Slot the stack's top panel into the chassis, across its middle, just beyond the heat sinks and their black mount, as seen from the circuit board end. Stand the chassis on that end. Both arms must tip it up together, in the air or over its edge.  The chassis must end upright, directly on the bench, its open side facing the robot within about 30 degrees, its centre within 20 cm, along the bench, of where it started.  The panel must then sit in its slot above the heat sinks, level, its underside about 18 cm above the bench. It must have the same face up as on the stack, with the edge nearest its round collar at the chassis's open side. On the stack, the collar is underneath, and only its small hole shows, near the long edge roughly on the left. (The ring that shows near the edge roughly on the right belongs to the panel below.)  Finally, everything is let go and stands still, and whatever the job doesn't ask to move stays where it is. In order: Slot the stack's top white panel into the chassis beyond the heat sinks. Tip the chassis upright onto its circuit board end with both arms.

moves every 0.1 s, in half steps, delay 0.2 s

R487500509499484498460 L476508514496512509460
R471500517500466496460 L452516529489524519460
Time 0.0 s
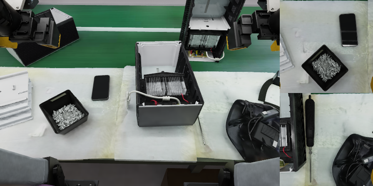C549 R571560339500588548600501498093 L433560343500588548600500501093

R460502522499452494474 L432524539486536525469
R450498525502444495494 L425520538487544527489
R446492523504442496500 L425516529488550526495
R446490518506442495500 L426514526488554526500
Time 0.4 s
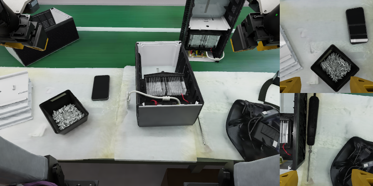C549 R568562341497589546599498511050 L425565347498591541599506492046

R457488513505456497500 L452506515492542520500
R458490510505456497500 L454512510490544516500
R456490511505454497500 L445516507489546514500
R460492509504460498500 L452512506492536511500
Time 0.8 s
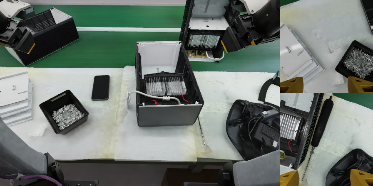C549 R563562344489589545594495534049 L414569352495593536595516472043

R457492508504458500500 L448522504489538510500
R456492506504456500500 L448524504488544511500
R458490505504460500500 L453516504491538509500
R455490505504458500500 L444524499488540508500
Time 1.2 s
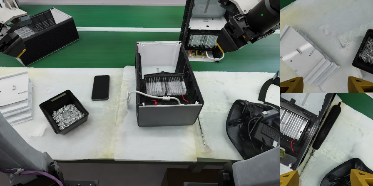C549 R559562346484589544586491550049 L405573354494595532587520456043

R453492504504456500500 L442528496487544506500
R456494502504460500500 L448524495489538505500
R455494500504460500500 L446530491488540504500
R453494501504458500500 L445532489488544504500
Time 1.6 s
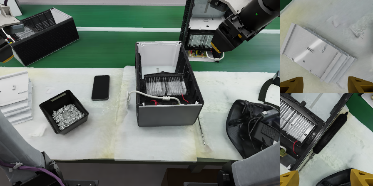C549 R554562348478588542576488564049 L394577355493596528578523441043

R456492502505460502500 L451528491490540503500
R455494500505458502500 L447534484489542501500
R454494498505456502500 L445538480488544499500
R454492498505460502500 L450534480490542498500
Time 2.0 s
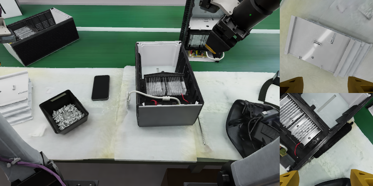C549 R550563349473588540563484576049 L383583354494597524566522428043

R453492499506458504500 L450540476489542496500
R453492497506458504500 L453542472491544496500
R453492497504460504500 L455540473491542496500
R448492495506454504500 L474526480495532494500
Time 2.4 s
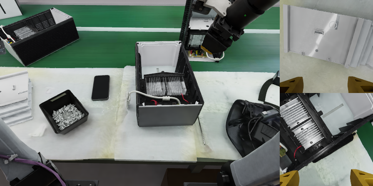C549 R546563350468587538549481585049 L373590352495598520552520417043

R444494495508448503500 L495512489496522493500
R440496492508446503500 L511500495498514492500
R442494491508448503500 L514496497498510492500
R452494489506456504500 L515500495497506490500
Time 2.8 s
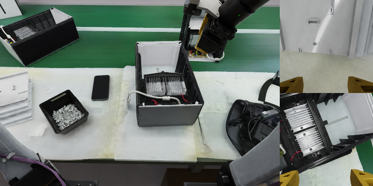C549 R540563352462586535530476592049 L366594349496598518540518410043

R458492488505462506500 L515502495497504490500
R461492486504468507500 L517504494496504488500
R461494486501470506500 L517504494496504488500
R461494486501470506500 L517504494496504488500
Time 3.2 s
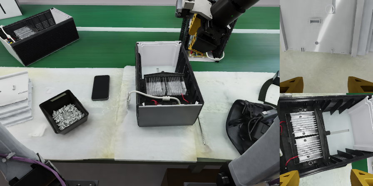C549 R535563352457585531512471595049 L366593350495598518539519410043

R464494487501474506500 L517504494496504488500
R476494488501482506500 L517502494497504490500
R485492488500488504500 L515502495496502493500
R488492486498492505500 L513500494
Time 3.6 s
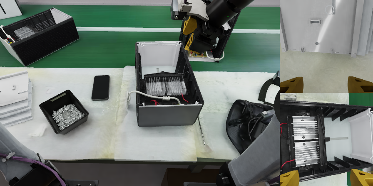C549 R532563352454584529501468595049 L366593350496598518538518409043

R487492487496494506500 L511500495
R487492487496494506500 L511500495
R488492486496494506500 L509500496
R487492487496494506500 L509500496
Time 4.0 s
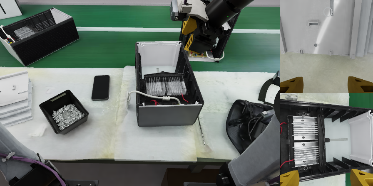C549 R532563352454584529499467594049 L367593350497598518538518409043

R487492487496496506500 L509500496
R487492487496496506500 L509500496
R488492486496496506500 L509500496
R488494486496496506500 L507500496
R488492486496496506500 L505500497
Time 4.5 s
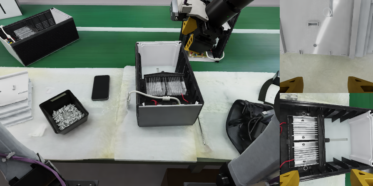C549 R532563352454584529499467594049 L367593349498598517538517409043

R487492487496496506500
R487492487496496506500
R487494487496496506500
R488494486496496506500 L510528497497500495500
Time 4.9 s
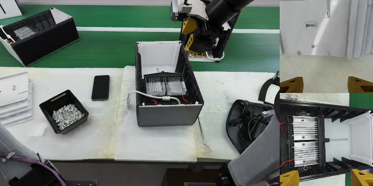C549 R532563352454584529499467594049 L368593349499599517538516409043

R488494486496496506500 L519556493493500490500
R488494486496496506500 L528582488487500487500
R488492486496496506500 L517566494491500491500
R487494487496496506500 L517560494495500494500
R489494488496496506500 L522568491492500493500
R489494488496496506500 L532580484490500489500
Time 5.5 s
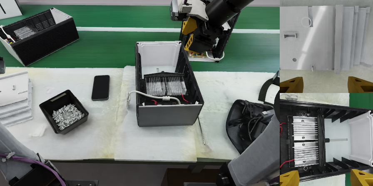C549 R532563352454584529499467594049 L372603346507599509539506408043

R489494488496496506500 L521552494495500494500
R489494488496496504500 L511546504
R489494488496496504500 L502546508
R492494488496496504500 L505556506
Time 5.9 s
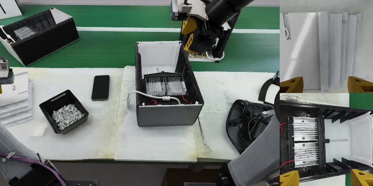C549 R531563352453583529499467594049 L376613342514599503539498408043

R493494490 L504550507
R493494490 L500542509
R494494492 L500538509
R495494494 L502532508
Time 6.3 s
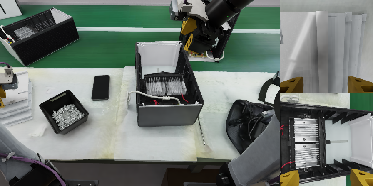C549 R531563352452583528499467594049 L376619342514599504539498408043

R495496494 L504532504
R496500496 L506534504
R496500496 L508534503
R496500497 L505522502
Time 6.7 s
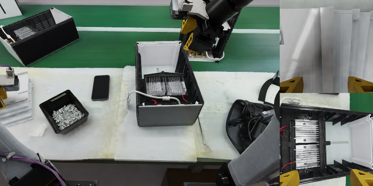C549 R531562351452583528498467594049 L375621343512599505539500408043

R496500496 L504512500
R496500497 L506510499
R496500497 L506510499
R496500497 L506510499
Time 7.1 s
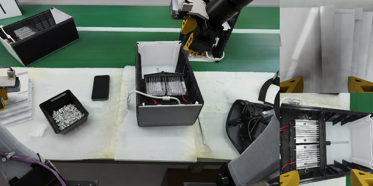C549 R531562351451583528498467594049 L375623343512599505539500408043

R496500497 L504510500
R496500497 L504510500
R496500497 L506510499
R496502497 L504510500
L504510500
L504510500
L506510499
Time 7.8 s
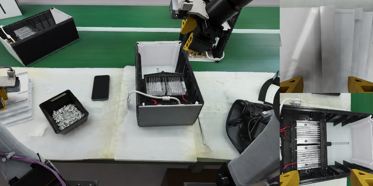C549 R531562351451583527498468595049 L375623343512599505539500408043

L504510500
L504510500
L504510500
L504510500
L504510500
L504510500
L504508500
L502504499
hold
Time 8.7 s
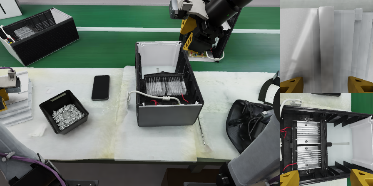C549 R530562351451583527498468595049 L376624343513599505539499408043

hold
L502502499498500501491
L502502499498500501491
L503502496497500499482
L504502494497500499482
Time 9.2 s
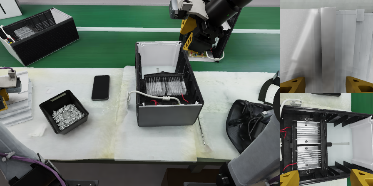C549 R530562351451583527498468595049 L376624343512599505539500408037

L504502494497500499482
L504502494497500499486
L502502495497500499489
L502502495497500499491
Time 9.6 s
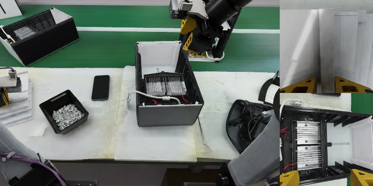C549 R530562351451583527498468595049 L376624344512599506539500408013

L502502495497500499495
L502502495497500499495
R490512507509496491500 L502472495498500501495
R479524515518492482500 L500442496
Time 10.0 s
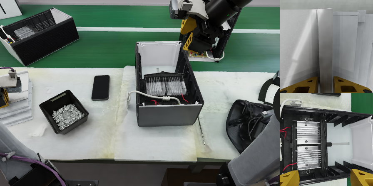C549 R530562351451583527498468595049 L376624344512599506539500408012

R480524519521492478500 L500436496
R485510528531494478500 L512414505502496504490
R490496534538496477500 L524404512502494504490
R491494531537496479500 L530404514502494504490
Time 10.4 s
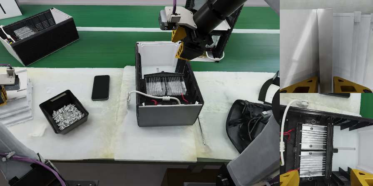C549 R525568350453585522490470595049 L376620344513599505539499408012

R487492531537496479500 L545406527504488507490
R486494534538496481500 L560418530504482507490
R483492533538496481500 L567426531504478507490
R481492534540496482500 L572428531505476506490
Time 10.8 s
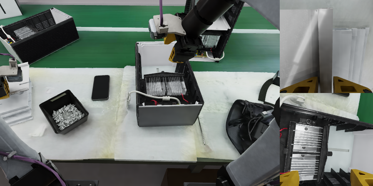C549 R520572352458587527482463591049 L381615348514599504542497409012

R480488535543498483500 L572432527504472504490
R481486534541498484500 L568438519504470504490
R477480534544498485500 L571436520504470504490
R475478535545500486500 L575434520506470504490
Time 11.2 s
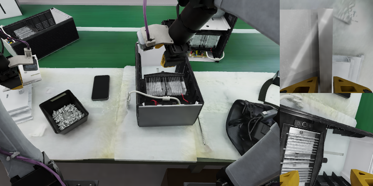C549 R514576352463587532472457586049 L393610355512599504549498413012

R476478532543500487500 L569434521509470504490
R473474531546500488500 L572432518509470504490
R471470532547502492500 L574432514510470502490
R472468530546502493500 L571434511510470502490
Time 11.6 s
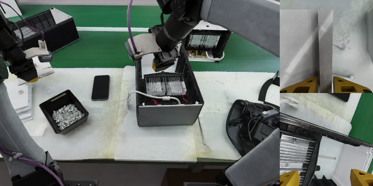C549 R508579353466586539464450579049 L405606360511599505559497419012

R470464529546502495500 L573434508512470501490
R467462528549504495500 L577434506511468499490
R470462524547504496500 L572436504511470499490
R468458521549504500500 L576434504513470498490
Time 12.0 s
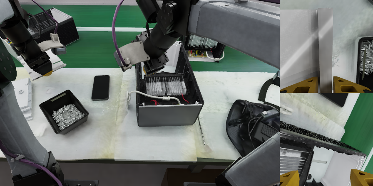C549 R500582352468583546457444571049 L418602363511599507567498426012

R466452522550506502500 L576434500514470497490
R467450519551506503500 L574434496514470497490
R464446514552506505500 L576432495515470495490
R465446511551508508500 L576434495515470495490
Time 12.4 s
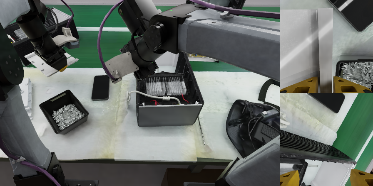C549 R493584349468578554451438561049 L431599365511599509575497434012

R467442510549508509500 L572436493514470493490
R467440505551508512500 L575436489514470493490
R469438500550510515500 L575436485515470490490
R472436498548510516500 L571436485515470490490
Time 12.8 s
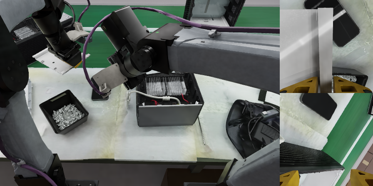C549 R485585345467571562447432550049 L444594365512599511582496443012

R472432494550512520500 L571436480514470488490
R474430488549514522500 L572434479514468488490
R478430487547514523500 L570436478514470488490
R479426481547514526500 L570436474515470486490
